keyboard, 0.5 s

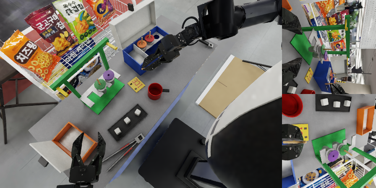R 17 554 393, -70 71 -11, -50 -37 78, 6. L -194 570 95, -6 17 98, 100 0 6, 61. Camera 704, 0 91 42, 100 0 0

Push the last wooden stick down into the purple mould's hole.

R> a88 r36 s18 k16 e18 j18 x6 L> x1
